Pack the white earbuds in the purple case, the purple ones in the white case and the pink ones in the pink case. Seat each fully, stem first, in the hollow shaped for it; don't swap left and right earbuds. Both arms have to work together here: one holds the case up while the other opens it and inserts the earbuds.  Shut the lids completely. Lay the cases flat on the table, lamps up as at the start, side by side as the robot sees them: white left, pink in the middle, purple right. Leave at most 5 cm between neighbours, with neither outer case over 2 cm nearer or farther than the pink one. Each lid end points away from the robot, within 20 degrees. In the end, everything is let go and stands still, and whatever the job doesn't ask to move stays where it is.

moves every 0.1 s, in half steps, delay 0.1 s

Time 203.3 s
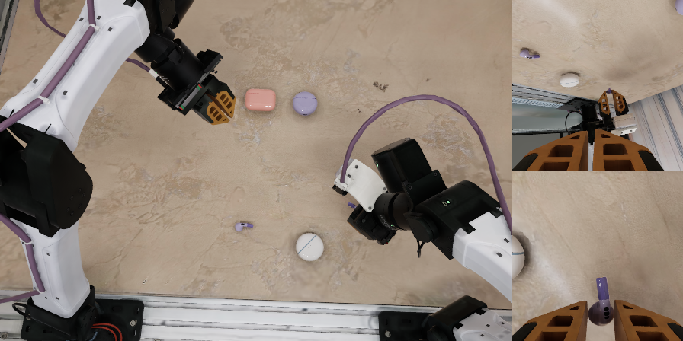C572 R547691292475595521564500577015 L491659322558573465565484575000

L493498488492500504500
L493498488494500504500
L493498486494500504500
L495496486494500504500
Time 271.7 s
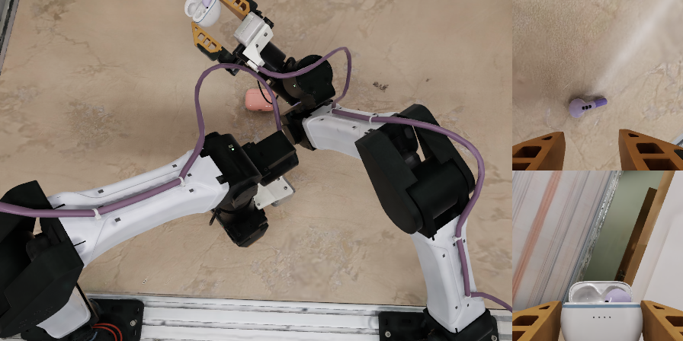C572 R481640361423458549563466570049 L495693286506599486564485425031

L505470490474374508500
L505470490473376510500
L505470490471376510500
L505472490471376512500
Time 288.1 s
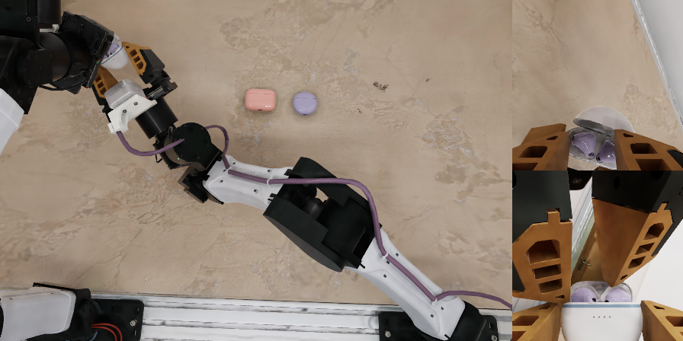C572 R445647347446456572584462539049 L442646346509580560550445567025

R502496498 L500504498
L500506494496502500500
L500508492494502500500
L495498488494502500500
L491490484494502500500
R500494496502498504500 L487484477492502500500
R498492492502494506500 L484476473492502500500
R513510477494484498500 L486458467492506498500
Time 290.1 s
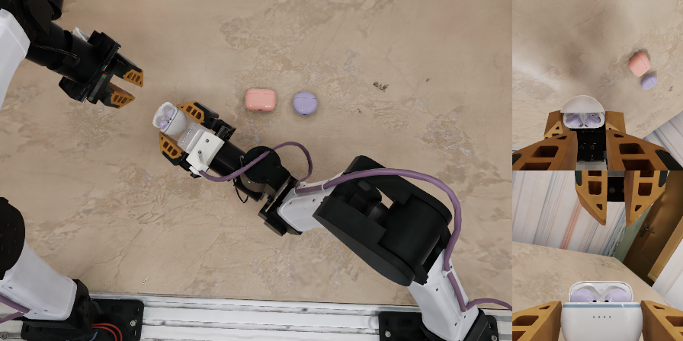C572 R465670329419490557556461573049 L455658334551586503556463574014

R510476497 L512526495491504486495
R508476500 L508512506497504490495
R506482502 L506512506498504492495
R504492502 L504512506498504492500
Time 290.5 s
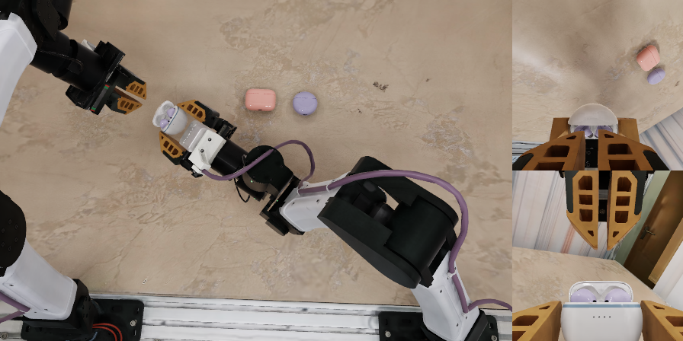C572 R465667328418489556556463574049 L456661332554584499556465575004

L504512506498504492500
R502506500 L504510506500502494500
L502504504
hold
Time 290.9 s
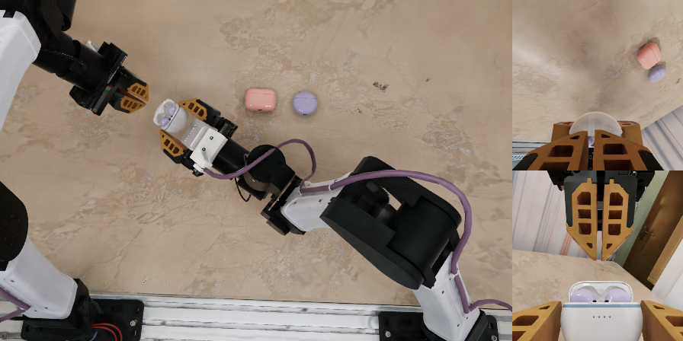C572 R466666328418488557557464574049 L457663332556583497557464574000

hold
hold
hold
hold
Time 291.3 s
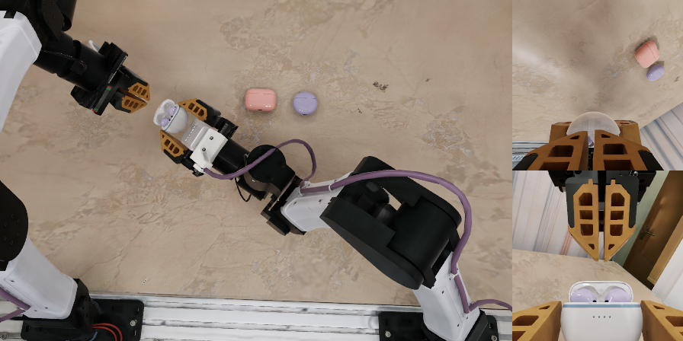C572 R466666328418488557557464574049 L457663332557582497557464574000

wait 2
L501516512500498500500
L503534524502496498500
L511546521
L519550519
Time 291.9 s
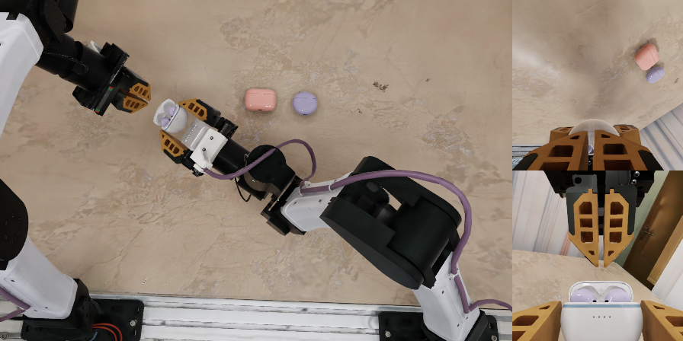C572 R466666328419488557557464574049 L457665333557582498556463574000

L525546509
L528542504498498500500
L524528501
L516512505498496500500
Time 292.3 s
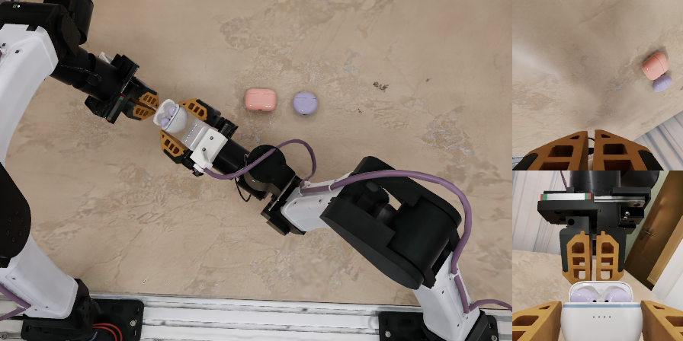C572 R466666328419488557557464574049 L459673333557582497556463574000

L514502499
L514496491496496500500
L513488485
L511478485
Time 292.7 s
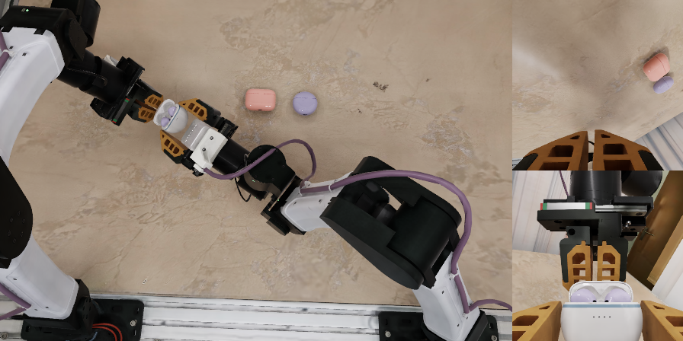C572 R466666328419488557557464574049 L460674333557582497556464575000

L507470484
L507462482
L507456480
L507450478
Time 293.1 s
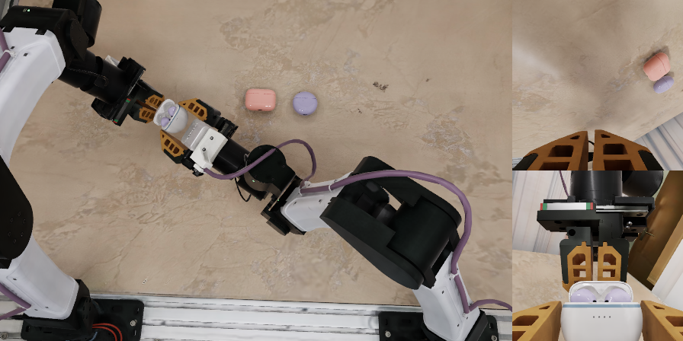C572 R466666328419488557557464574049 L461674333557582497555464575000

L508446473
R498506502 L512444471
R498506502 L516446467
R498508502 L520448465
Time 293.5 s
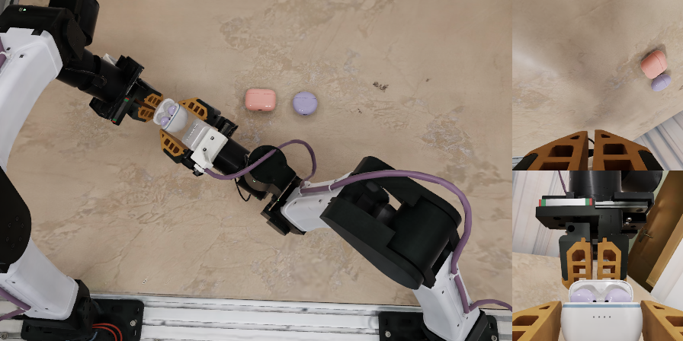C572 R466665328419486557557464573049 L461672333557582498555463575000

R498508502 L522452463
R498508502 L522458465
R498508500 L522464467
R498506500 L518470469494502498500
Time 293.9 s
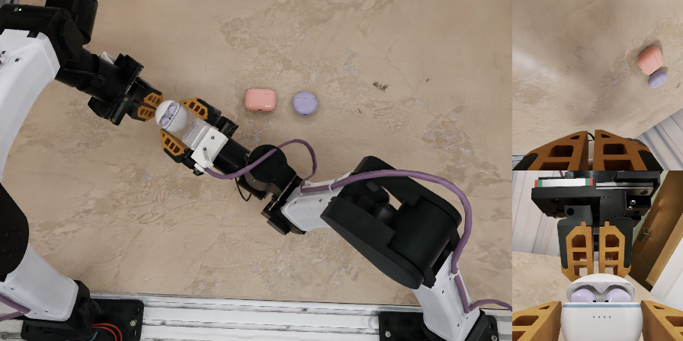C572 R466666328419487557557464574049 L462669332557582500555463575000

L513470475
L505470482
L505470482
L505472484
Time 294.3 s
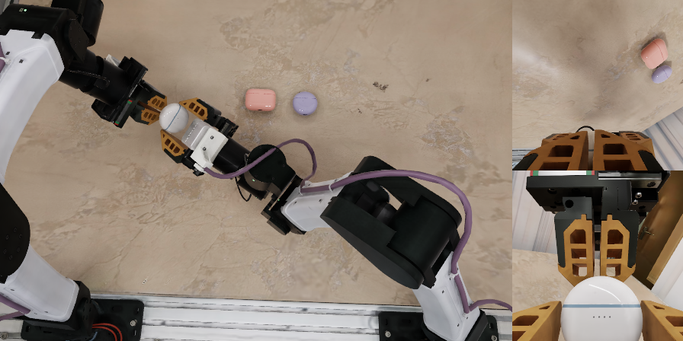C572 R466666328419488557557464574049 L463669330557582498556464575000

L505476484
L507482486
R498504500 L507490488
R498506500 L507496490
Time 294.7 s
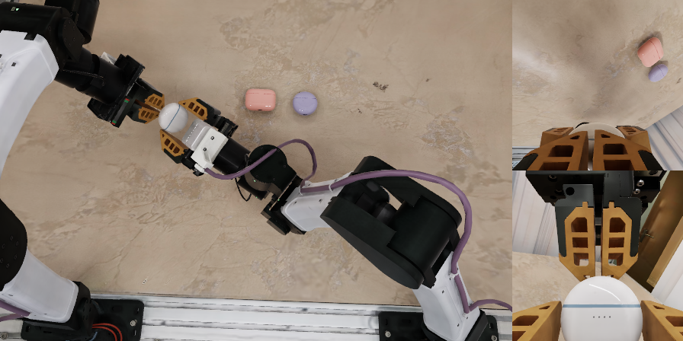C572 R466665328418486556557463574049 L462666329556583500555463575000

R498508502 L508498492
R500508504 L508498492
R500508504 L508498492
R500508504 L480488505502506502500
R498508502 L453478517506510506500
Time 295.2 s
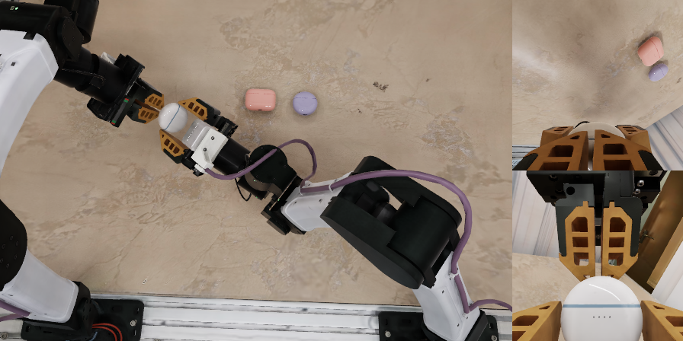C572 R466665328418486556557463574049 L462665329556583499555464575000

R500524508490504493500 L435484524523522513510
R501532510486506493500 L422506533537530522510
R509534520470512494500 L419540521552544535527
R516534527458520494500 L422550509567554546521
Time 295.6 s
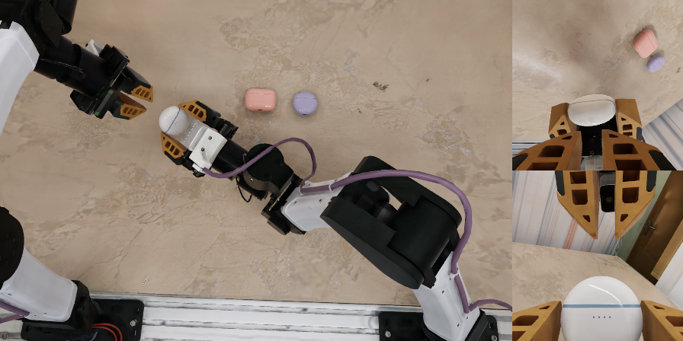C572 R466669328418492556555464575049 L459659329556583500560460569009

R524528535446528495500 L426556496577562556521
R528510536442534499500 L426556506586566559511
R533490542442542501500 L431556514582562561505
R531484544444548503500 L437558518578558560500
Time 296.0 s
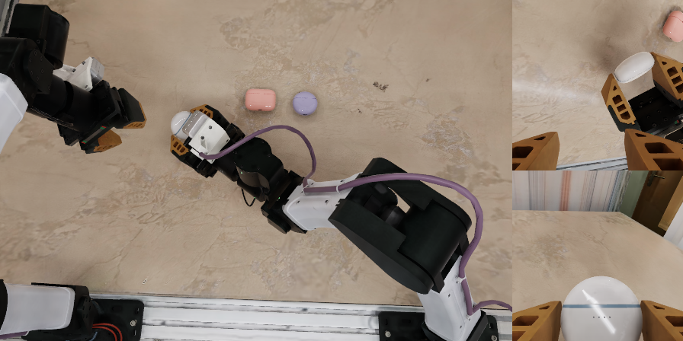C572 R469680332426517565562480576049 L451665318542591508584458534039

R535492546446552501500 L443550525565546552500
R538504542448556497500 L448542531557536543500
R540512538450558495500 L457526551544520533500
R542510536451560493500 L463520558536510526500
